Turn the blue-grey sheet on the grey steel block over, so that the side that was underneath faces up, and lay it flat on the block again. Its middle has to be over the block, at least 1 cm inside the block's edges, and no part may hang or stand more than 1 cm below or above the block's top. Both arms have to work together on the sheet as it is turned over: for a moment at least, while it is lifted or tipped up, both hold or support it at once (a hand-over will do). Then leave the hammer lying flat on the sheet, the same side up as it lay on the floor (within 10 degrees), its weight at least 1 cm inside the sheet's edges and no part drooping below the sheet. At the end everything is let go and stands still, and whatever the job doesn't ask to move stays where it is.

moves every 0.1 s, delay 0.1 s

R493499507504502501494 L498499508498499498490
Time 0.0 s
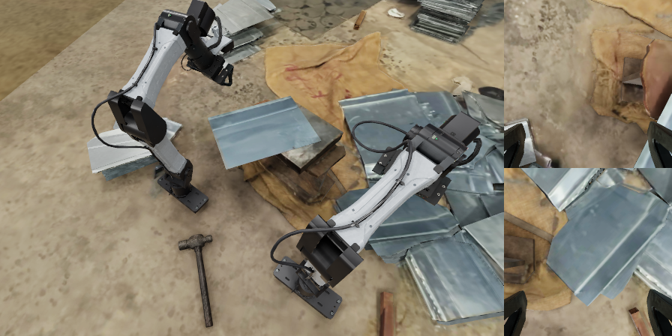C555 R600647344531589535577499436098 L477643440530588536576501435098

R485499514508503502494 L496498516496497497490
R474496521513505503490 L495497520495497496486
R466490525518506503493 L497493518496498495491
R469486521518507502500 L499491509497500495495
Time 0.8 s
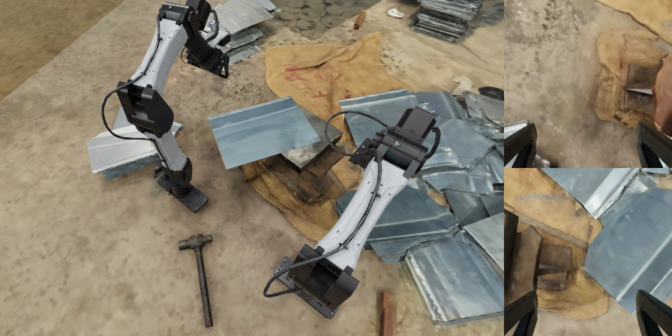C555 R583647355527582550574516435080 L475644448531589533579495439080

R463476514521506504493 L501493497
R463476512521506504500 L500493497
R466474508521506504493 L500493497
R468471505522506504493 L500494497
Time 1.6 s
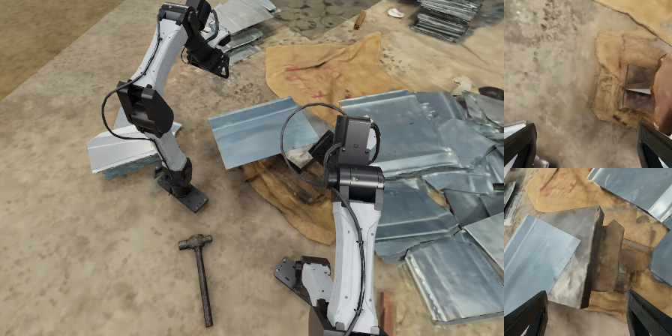C555 R554636361517562577574543449063 L476644447531589533579494439080

R486465500523507505493 L500494497
R486463502525508506493 L500495498
R479463504528506509493 L500498498
R479462506529508512500 L499498499
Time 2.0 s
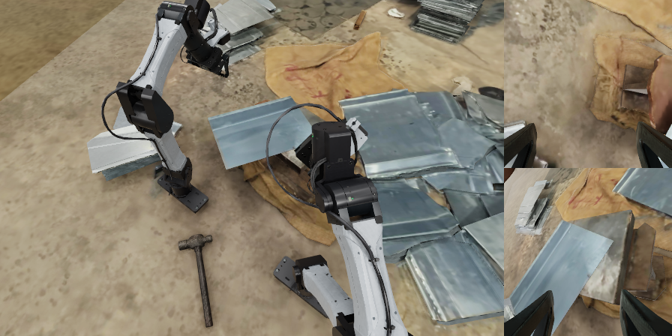C555 R543629362512547587574554461054 L476643447532589533579494439080

R480468510528511516500 L499498499
R478472513527511519500 L499498499
R477483513525511522500 L500498499
R477490513522511524500 L500498499
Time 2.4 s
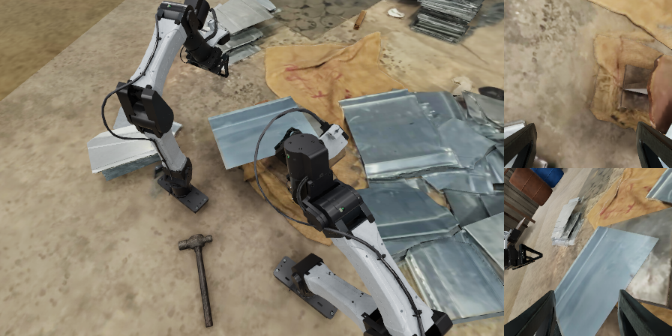C555 R531624365507528596568569475052 L476643447533589533579493439080

R484490509519510522500 L500498499
R486494508517509523500 L500498499
R484501507515507524500 L500498499
R481509506512505522500 L500498499
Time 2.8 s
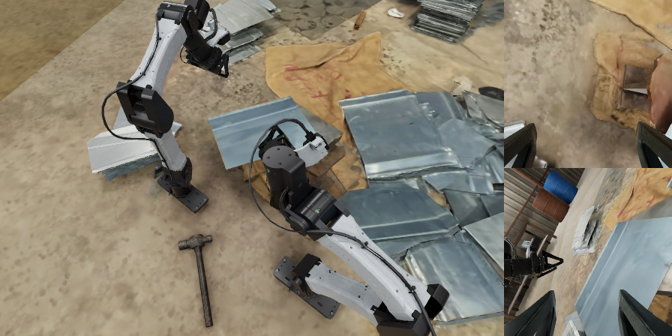C555 R522627368507516598554582483052 L476643447533589532579493439080

R480514504511504522500 L500498500
R482517503510504523500
R483520501510503524500
R487522499509503524500
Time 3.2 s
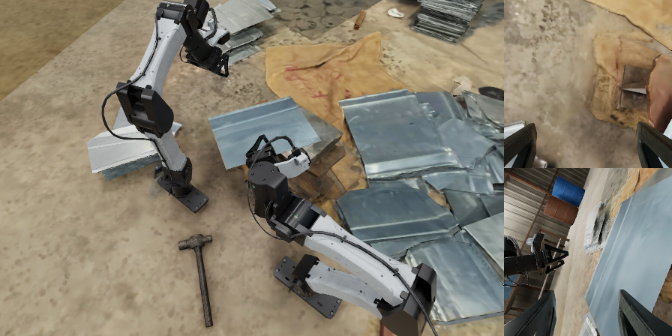C555 R513637370505511599540591488052 L476642447533589533579493439080

R489524497508502525500
R491524496508501524500
R496511497507502520500
R499507496506502519500
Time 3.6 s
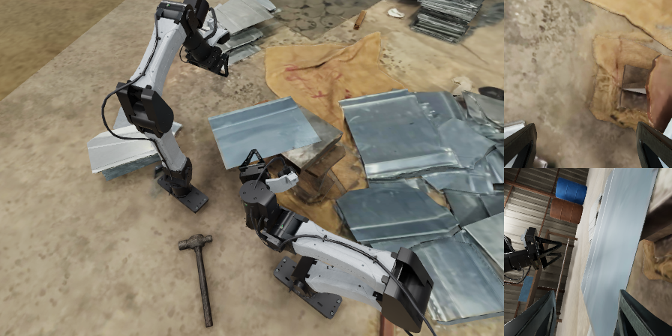C555 R507651369502509600526596491052 L476642447533589533579493439080

R501506496506501518500
R501512495504501515500
R501512496503501513500
R501506496503501511500
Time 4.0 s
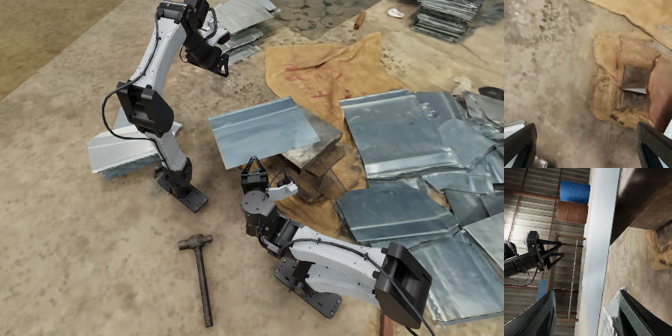C555 R506656368501506600514599494052 L476642447533589532579493439080

R502505497503501510500
R503504497503501508500
R503504497502501507500
R502504497502500507500
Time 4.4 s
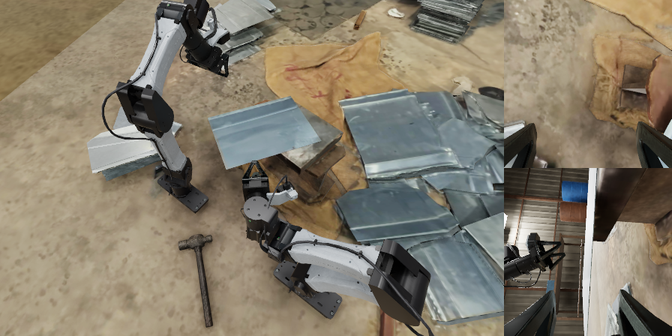C555 R506660367500504600507600496052 L476642447533589532579493439080

R502505497502500507500
R502505497501501506500
R501501498501501504500
R501498499501501504500
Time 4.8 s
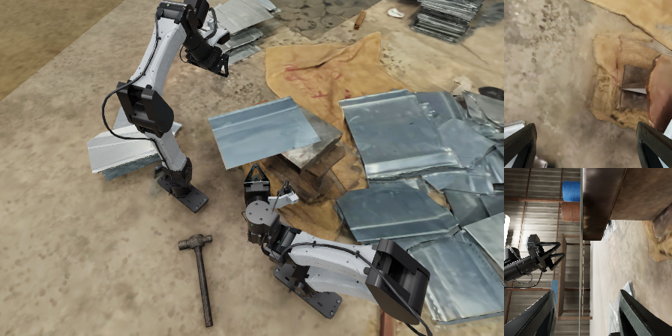C555 R506662366499504600503600496052 L476642447533589532579493439080

R502498499501501503500
R502499499
R502499499
R502499499
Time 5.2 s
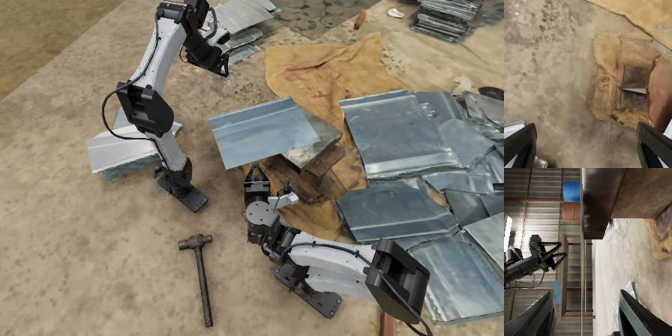C555 R506662366499503600501600497052 L476642447533589532579493439080

R502499499
R502499499
R502499499
R502499499
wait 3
R499495506
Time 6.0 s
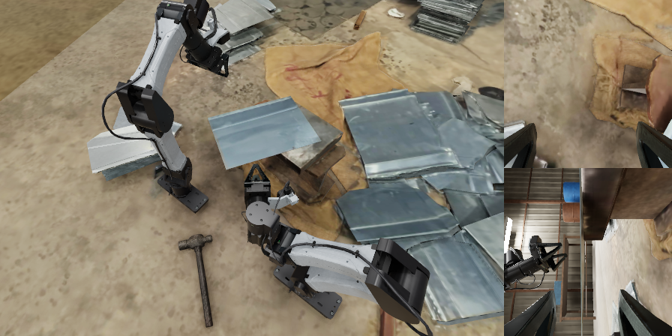C555 R507662366500503600500600497052 L476642447533589532579493439080

R498490512501499502500
R494485521502497502500
R488478529503495503500
R484478535503494504500
R483481538503494503500
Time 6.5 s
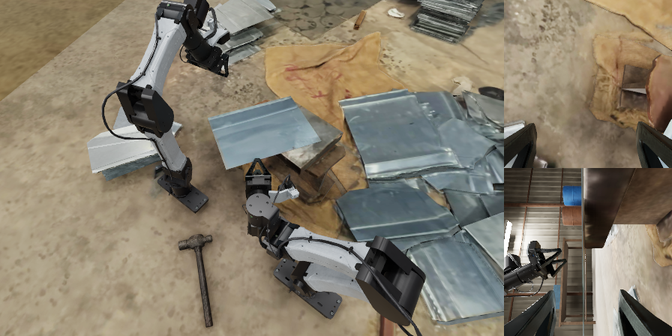C555 R507660373501503600500600497052 L476642447533589532579493439080

R484486533503494503500
R486487527503494503500
R488486516504495503460
R490485510504496503460
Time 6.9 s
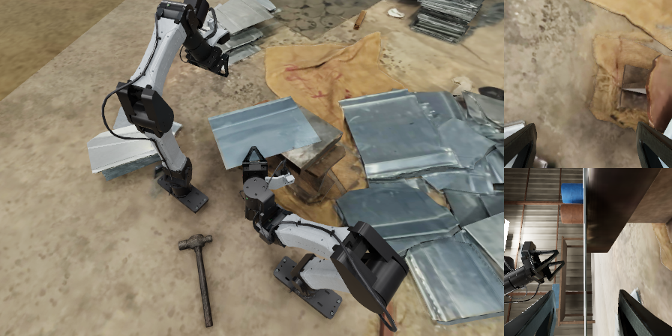C555 R505661381500504600500600496042 L476642447533589532579493439080

R492485506504496503468
R493486506503497503488
R494486506503497502500
R494486505503497503500
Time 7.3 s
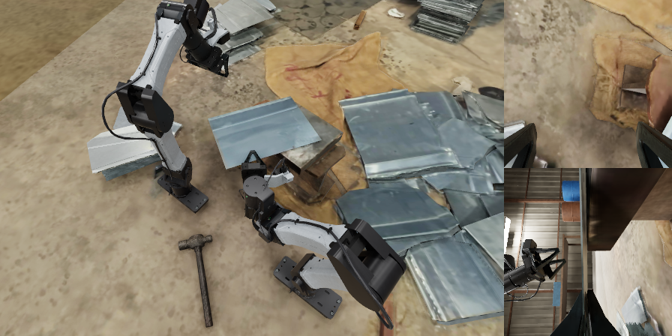C555 R504660382499504600500600496002 L476642447533589532579493439080

R494486505503497503500
R494486505503497503500
R494474505505497504499
R494462505506497506499
R498447503512498510499
R503434500517498514499
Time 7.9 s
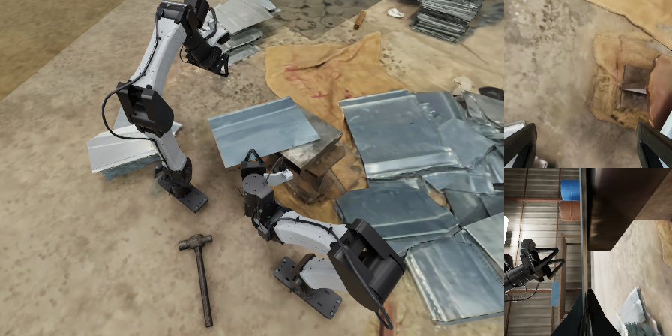C555 R503660383498505600501600495002 L476642447533589532579493439080

R506436499518499514499
R514427497523501518499
R519420495527502520499
R517425494525501519499
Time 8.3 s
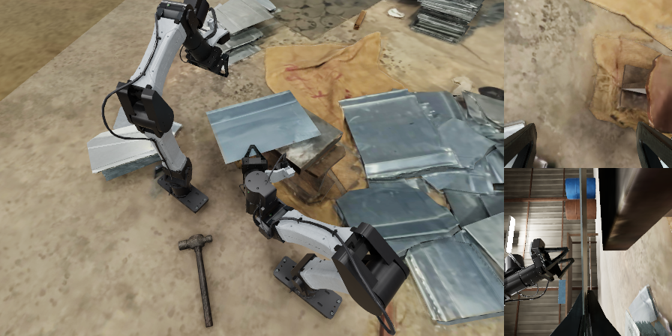C555 R504654383497500600496600500002 L476642447533589532579493439080

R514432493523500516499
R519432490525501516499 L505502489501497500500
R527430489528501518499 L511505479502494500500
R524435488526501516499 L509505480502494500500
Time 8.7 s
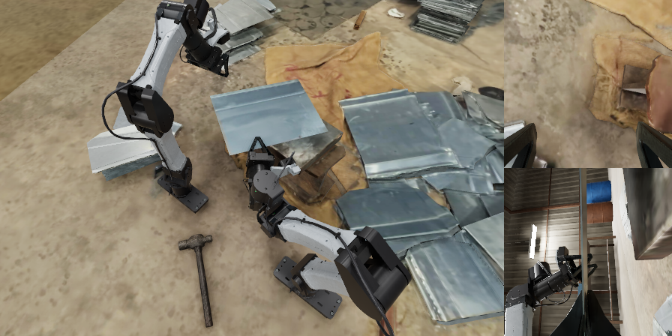C555 R508645384501489599487599511002 L476643446533589532579493439080

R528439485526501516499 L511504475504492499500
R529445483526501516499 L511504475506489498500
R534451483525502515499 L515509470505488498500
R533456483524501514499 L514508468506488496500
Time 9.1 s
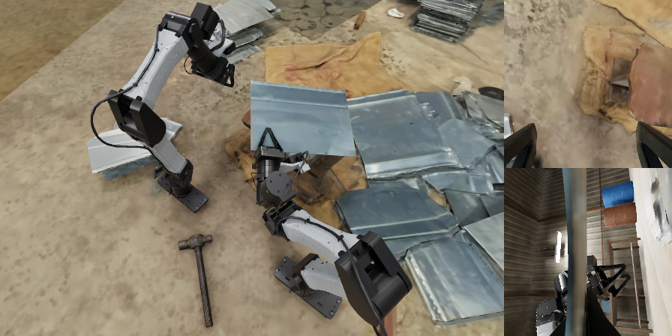C555 R517635384508474596474593527002 L482645433533589533580492440080

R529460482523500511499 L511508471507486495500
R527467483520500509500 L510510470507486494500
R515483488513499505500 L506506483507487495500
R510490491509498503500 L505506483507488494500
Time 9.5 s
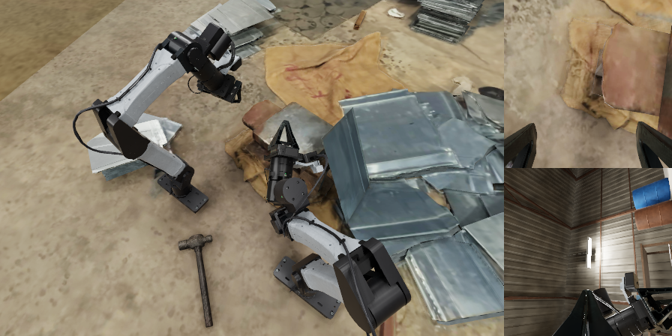C555 R526625381515458590466583544000 L487648421534587536582492443080

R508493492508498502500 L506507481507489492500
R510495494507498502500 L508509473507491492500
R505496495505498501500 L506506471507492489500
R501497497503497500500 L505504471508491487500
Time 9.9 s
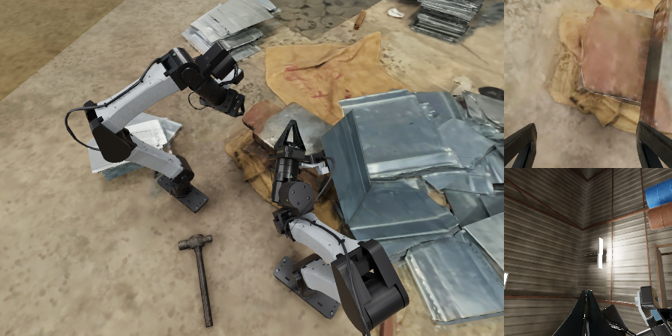C555 R530622379517453586463578550000 L489651411537584539582490443080

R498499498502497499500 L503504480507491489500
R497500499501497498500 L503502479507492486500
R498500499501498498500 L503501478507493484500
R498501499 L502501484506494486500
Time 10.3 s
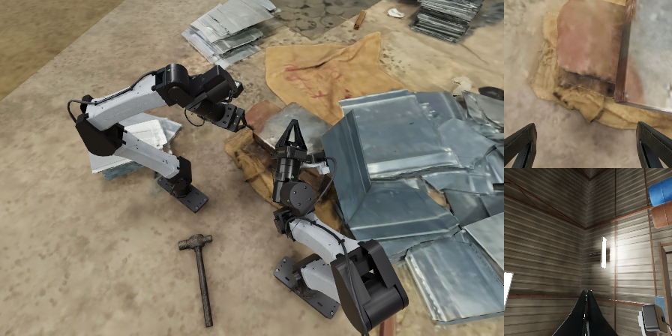C555 R530621379517451586462577551000 L492653397547578540578484439080

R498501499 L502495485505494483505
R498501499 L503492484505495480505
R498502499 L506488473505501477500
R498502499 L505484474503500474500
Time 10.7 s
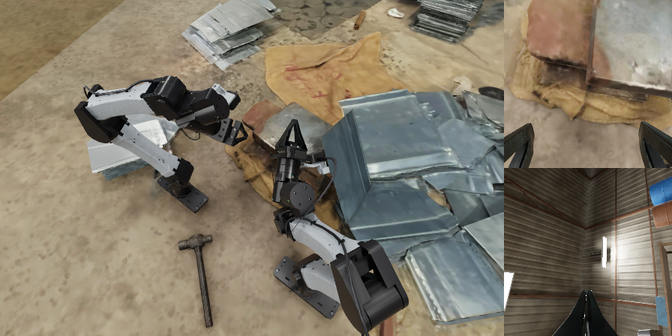C555 R530621378517451586462577551000 L493652388559571538571477434084

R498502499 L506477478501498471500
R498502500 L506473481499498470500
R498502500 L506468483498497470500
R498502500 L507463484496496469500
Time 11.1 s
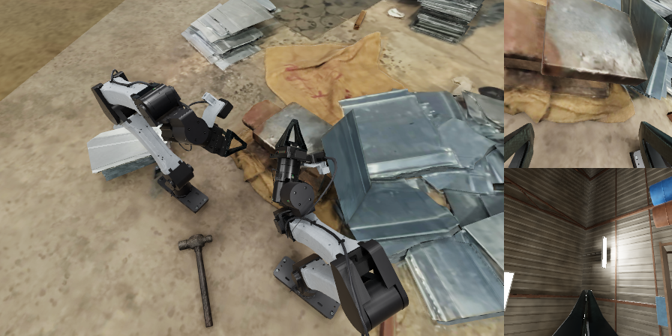C555 R530621378517451586462577552000 L495644374579554528554459427084

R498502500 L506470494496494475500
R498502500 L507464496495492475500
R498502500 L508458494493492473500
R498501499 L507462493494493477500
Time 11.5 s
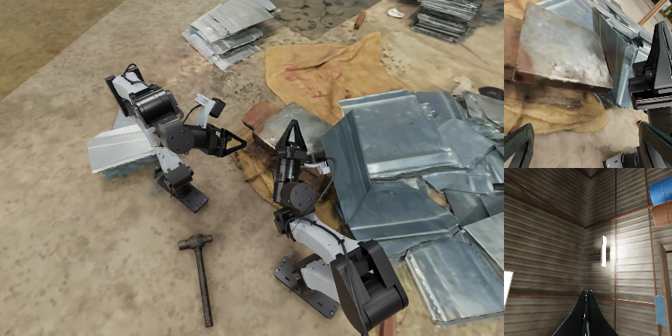C555 R530621379516451586462577551000 L497637370588541526546447428084

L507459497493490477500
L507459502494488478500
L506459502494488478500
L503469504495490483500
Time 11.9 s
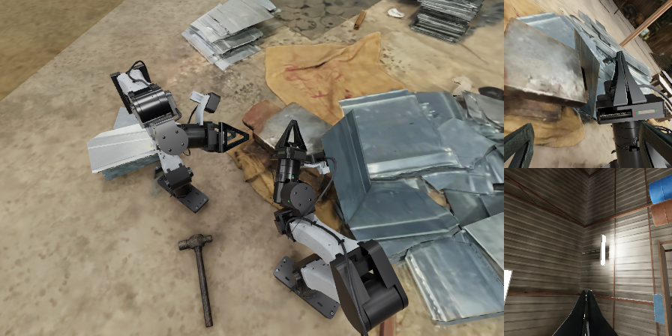C555 R530622379515451586462577551000 L499628367592528528540437433084

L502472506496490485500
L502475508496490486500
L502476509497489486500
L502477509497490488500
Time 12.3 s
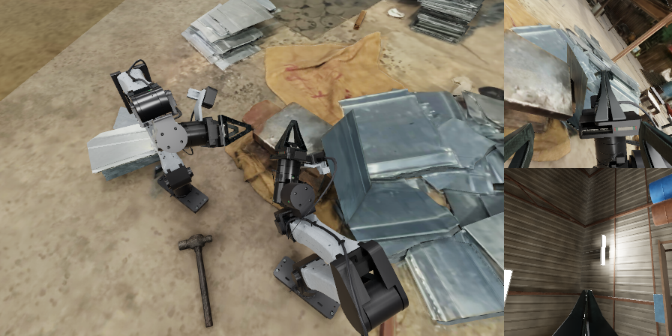C555 R530622378515451586462577551000 L501622367592520533537430438084

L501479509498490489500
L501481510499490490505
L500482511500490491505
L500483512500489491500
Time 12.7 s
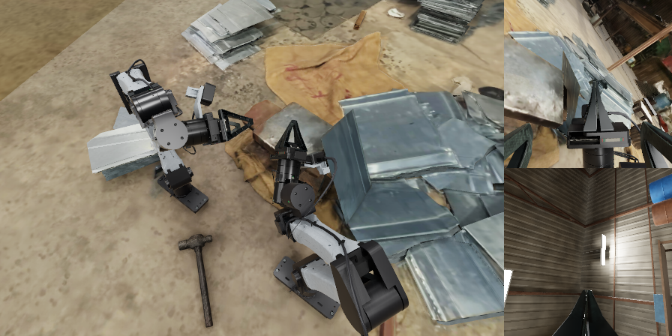C555 R530622378515451586462577551000 L502618367592515537535426443088

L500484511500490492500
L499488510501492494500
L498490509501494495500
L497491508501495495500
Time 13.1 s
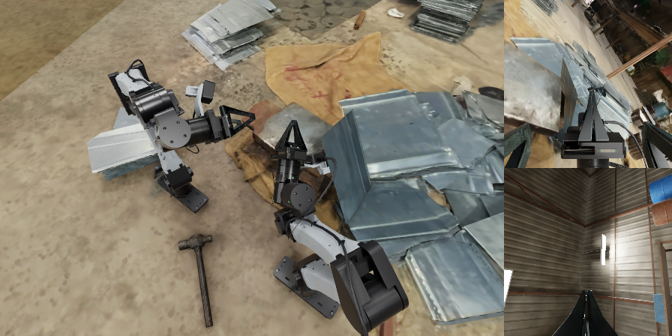C555 R530622378515451586462577551000 L503616368591513540535424445089

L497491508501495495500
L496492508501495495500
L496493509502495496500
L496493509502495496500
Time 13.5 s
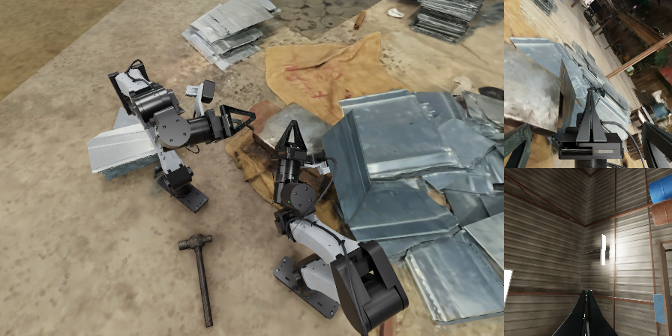C555 R530622378515451586462577551000 L503615368591512540535424445089

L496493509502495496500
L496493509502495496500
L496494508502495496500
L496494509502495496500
